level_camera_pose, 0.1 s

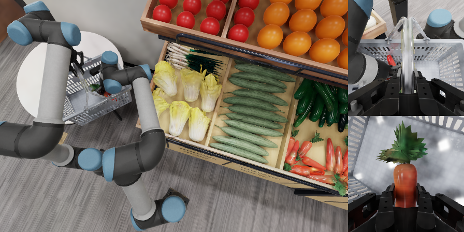R -402 1058 509, -36 91 -19, 54 37 75, 32. L -451 829 507, 25 87 -43, -87 -1 -50, 18. Camera 1331, 0 94 33, 100 0 0
R400765377464591481554537575032 L387707377525587457413499450018

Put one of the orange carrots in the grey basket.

R398768377464591479553538576000 L387707377525587457413499450000
